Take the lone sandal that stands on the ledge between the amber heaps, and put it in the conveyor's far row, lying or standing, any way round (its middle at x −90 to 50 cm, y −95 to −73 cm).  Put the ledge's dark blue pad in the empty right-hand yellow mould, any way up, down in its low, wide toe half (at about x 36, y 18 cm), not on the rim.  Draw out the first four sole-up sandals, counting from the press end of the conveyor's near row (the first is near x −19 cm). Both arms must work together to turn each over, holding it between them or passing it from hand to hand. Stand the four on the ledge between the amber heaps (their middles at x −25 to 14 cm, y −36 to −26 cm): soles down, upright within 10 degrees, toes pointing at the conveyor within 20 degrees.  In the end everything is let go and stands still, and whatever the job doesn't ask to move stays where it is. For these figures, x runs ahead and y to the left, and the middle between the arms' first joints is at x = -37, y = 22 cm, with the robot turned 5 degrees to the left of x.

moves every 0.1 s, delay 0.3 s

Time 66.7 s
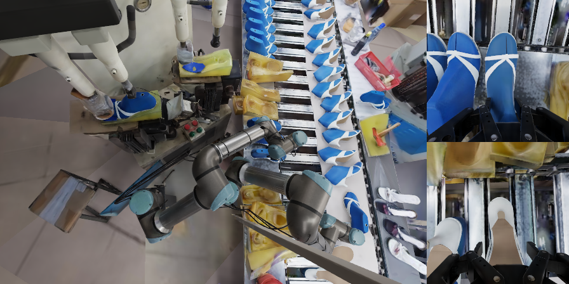C574 R676828208494600501506499600087 L600805322480598500503500400051

R499507500500500500460 L499506499500500500536
R499503500500500500460 L500498499500500500534
L502491499500500500520
R500493500500500500460 L505475499499500500506
R500486500500500500460 L508461500
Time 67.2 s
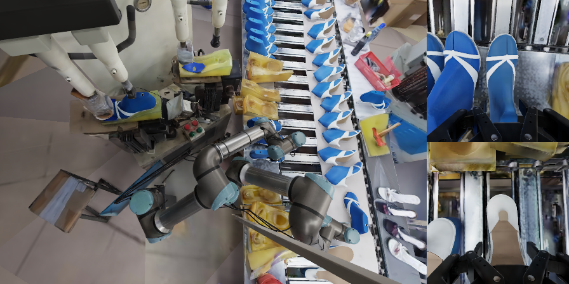C574 R675834208494600501505499600080 L600807323479598500503500400074

R500471500500500500460 L512445500
R500457500 L514434500
R502441500 L513432500498498499500
R502430500 L511434500496497498500
R502422500 L507443500493495496500
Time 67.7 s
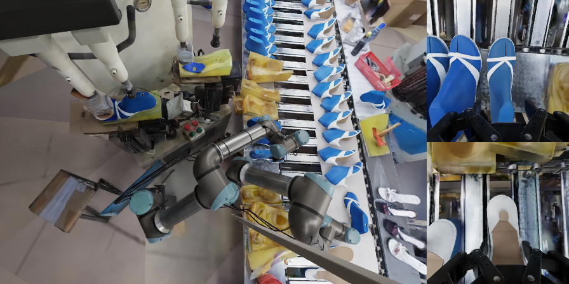C574 R675832208494600501505499600072 L602800323479598499503500400087

R502418500 L505449500491493495500
R505423509504499504490 L502455502488491493500
R508429519508498508490 L501460502486490492500
R507440539516498512490 L500464502484489491500
R505449555522497515490 L499465502483488490500
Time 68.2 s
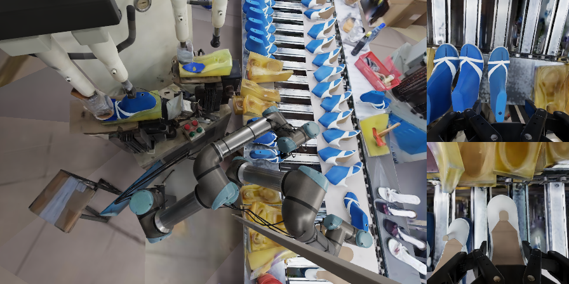C574 R675813208494600501505499600072 L605781322482598494506495400087

R499457573529497517490 L499467502482487490500
R494465585534497518490 L498469503481487490500
R486470594538496519490 L498470503480486490500
R480472599541496520490 L498471503479486490500
R471473599543494521490 L498472504479486490500
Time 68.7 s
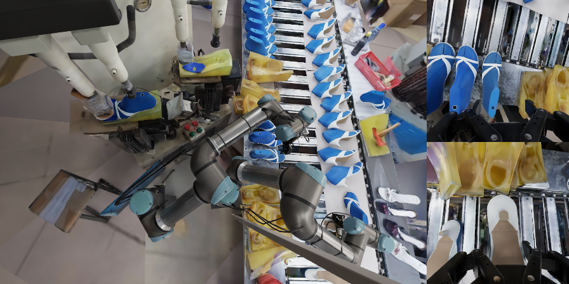C574 R676796220481597518504482598072 L605771323493597476516478404087

R463473597544493521490 L498473504478486490500
R455472592544492521490 L498475504478486491500
R450471588545491521490 L498475504478486491500
R445470583545490520490 L498476504478486491500
R442469579546490520490 L499476504478486492500
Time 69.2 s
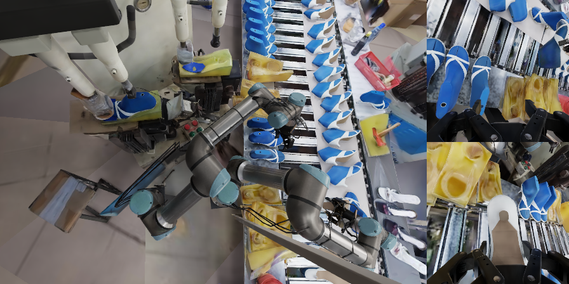C574 R669788249461575554506444582072 L605763323507590456526456414087

R441467573546490519490 L499476504478486492500
R440466570547490519490 L499477505478486492500
R440464565547490518490 L499477505478487493500
R441463561548490518490 L499478505478487493500
R444463556548491518490 L499479505479487493500
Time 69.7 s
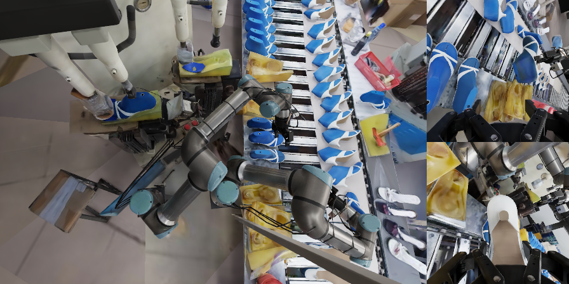C574 R653780274442533575514414549072 L605756324522576439533435431087

R446463552548492518490 L499479505479488494500
R451464547546493517490 L500481505481488494500
R455465542545494517490 L500482505482489495500
R462469535539496515490 L500485504485491496500
R468472530534497513490 L500486504487492496500
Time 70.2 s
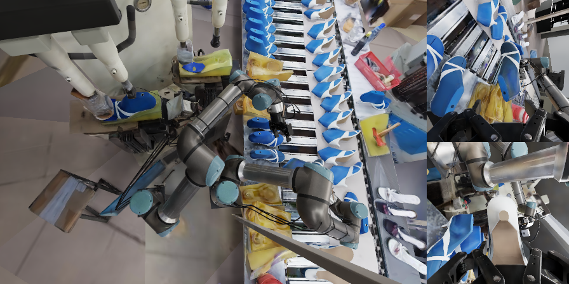C574 R636769292433484572527404504072 L605750325535559427536420452087

R478480520524498510490 L500490503491494497500
R486487513515499506490 L499493502494496498500
R492492507508500504490 L499496502496498499500
R496496504504500502490 L499497501
R498497502 L499498501
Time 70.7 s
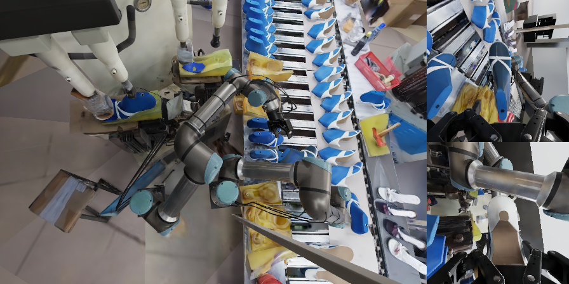C574 R625761302434450556540413470072 L605746326544546423536412468087

R499498501
hold
hold
hold
hold
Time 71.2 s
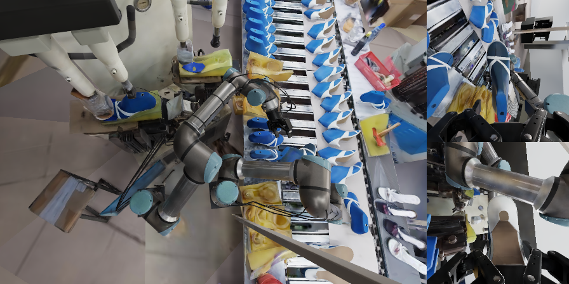C574 R623759304435446553542416465072 L605745326545544422536411471087

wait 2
L506505492501501500500
L513509485502502500500
L522518468
L530527453
L531529449
L530527448
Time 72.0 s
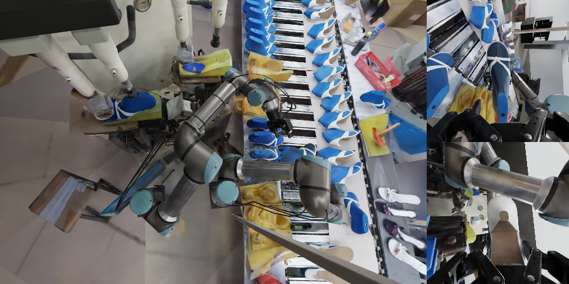C574 R623759304435445553543416465072 L606746326545544422535411470087

L524522456
L519518464
L513512474
L509507482
L505503489500500500460
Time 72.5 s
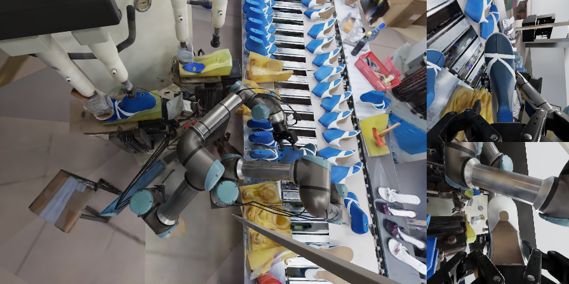C574 R623759304435445553542416466072 L614754312544545422535412469087

L503500493500500500460
L501499496500500500460
L500498497
L500498498500501500460
L500499498500501500460
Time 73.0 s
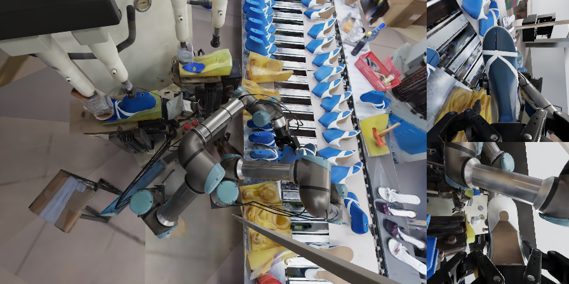C574 R623759304435445553542416465072 L617757307544545422535412469082

L500500499500501500460
L500500499500500500460
L500501500500500500460
hold
R501501500500500500516
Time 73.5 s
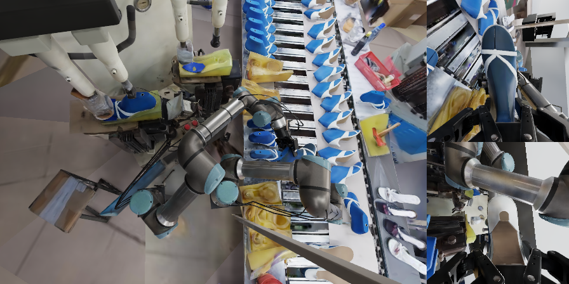C574 R623759304435445553542416465072 L617756307544545422535412469052

R501501500500500500516
R505504497500500500516
R508507494500500500516
R517515486500500500515
R525522479
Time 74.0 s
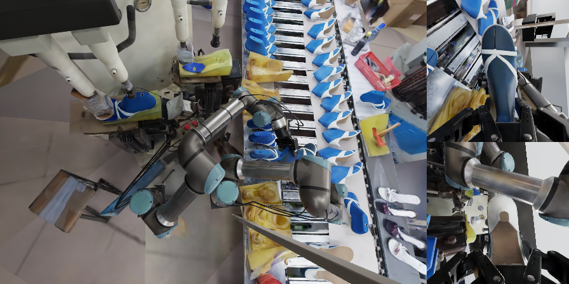C574 R623759304435445553542416465072 L617756307544545422535412469052

R536531470 L500510501505504500490
R545539463 L500521501511508500490
R548535452499502498500 L496530492520517502490
R548530442498505497500 L492535483528523504490
R544519431497509494500 L486538473533529507490
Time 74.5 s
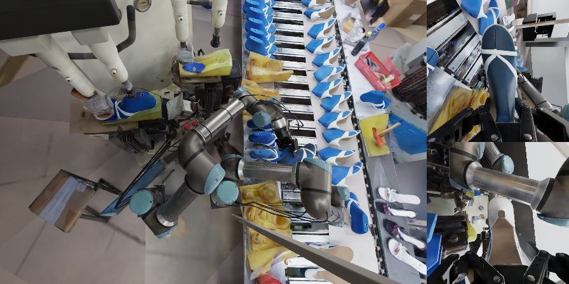C574 R629764299435446553542416465087 L617757307543546422535412468052

R540510423495512492500 L481539467536532509490
R534501417494515489500 L477540465537533512490
R530495412493517488500 L474540465537534515490
R525492410493519487500 L473542471537533517490
R521490409493520487500 L472542476537532518490
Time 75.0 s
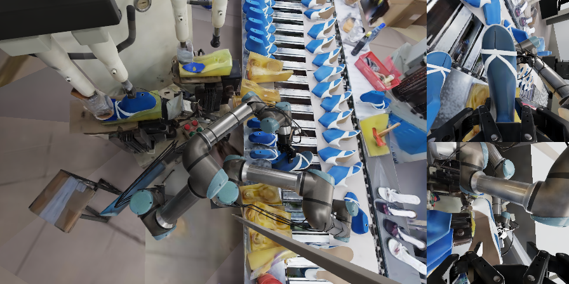C574 R643771282437450559536414465087 L613768301522568430528427438052

R516490410493521487500 L473544487537530520490
R512492412494521488500 L474547495537528520490
R509495418495520490500 L478546510533521519490
R507498423495519491500 L482545522530515517490
R504500433496517493500 L487542521522509512490
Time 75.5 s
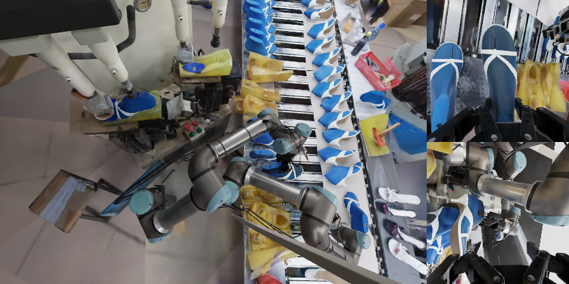C574 R650769255444462574518408466087 L605782292488591459511460409052

R503501441497515494500 L492538516514505507490
R501502459498511496500 L496528510508503504490
R501503473499507498500 L498518505504501502490
R500502485500504499500 L499511503
R500502493 L500506501
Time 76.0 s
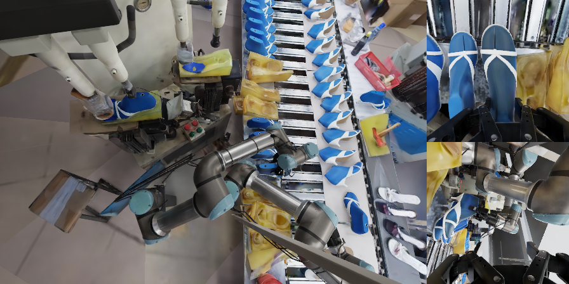C574 R652768233456470585504405468087 L600794296470595488500488401052

R500502496 L500503501
R500502498
hold
hold
hold
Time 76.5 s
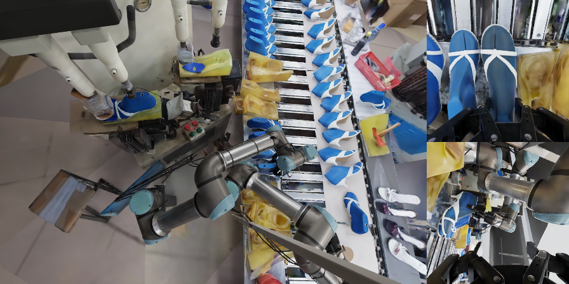C574 R652768228460471587501405469087 L599798297469595491500490400052

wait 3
L500513499
L500527499
L500533499
L500534499
L500528500
L500522500
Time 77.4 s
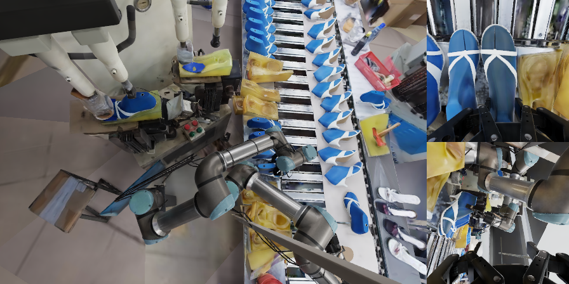C574 R652769228460471587501405468087 L599801297469595491500491400052

L500514500500500500535
L500508500500500500535
L500504500500500500535
L500501500500500500535
L502493500500500500533
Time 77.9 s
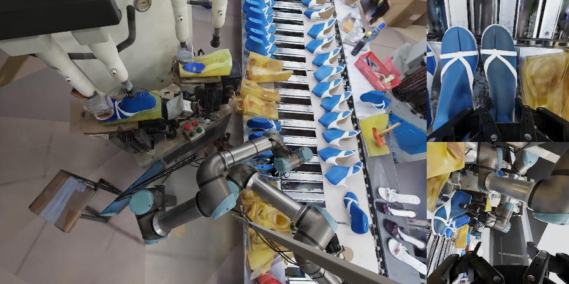C574 R652769228460471587501405468087 L599808297469595491500491400052

L504486501500500500519
L509472502500500500505
L513460504
L518447505
L521437506
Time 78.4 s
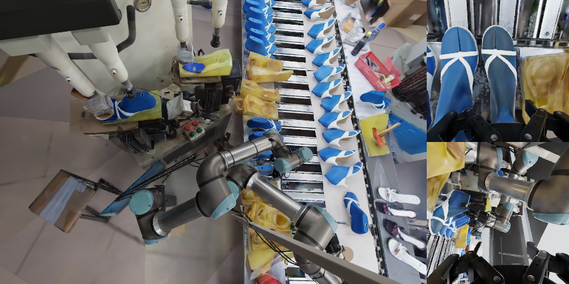C574 R652769228460471587501405468087 L600808297469595491500491400087

L517448505
L511463503
L506478501
L503488500
L501494500
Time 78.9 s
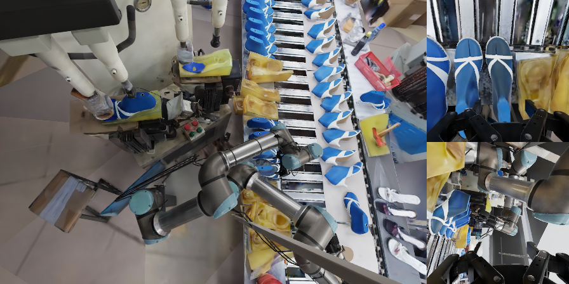C574 R652769228460471587501405468087 L605793299469595491500491400087

L501497500
hold
hold
hold
hold
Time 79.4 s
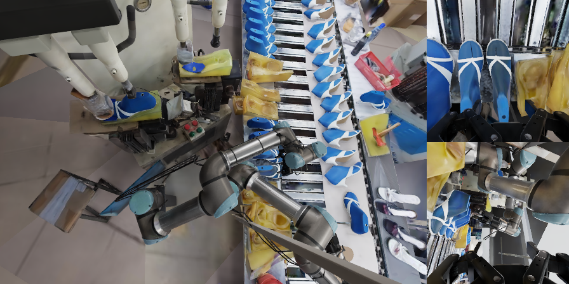C574 R652769228460471587501405468087 L606789299469595491500491400087

hold
hold
hold
hold
hold
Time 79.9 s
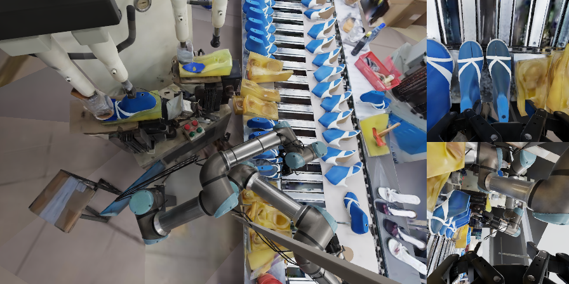C574 R652769228460471587501405468087 L606789299469595491500491400087

hold
hold
hold
hold
hold
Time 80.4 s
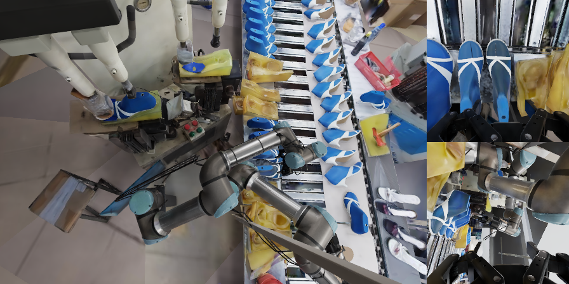C574 R652769228460471587501405468087 L606789299469595491500491400087

hold
hold
hold
hold
hold
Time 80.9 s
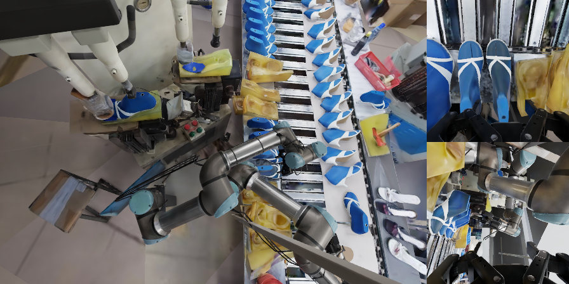C574 R652769228460471587501405468087 L606790299469595491500491400087

done
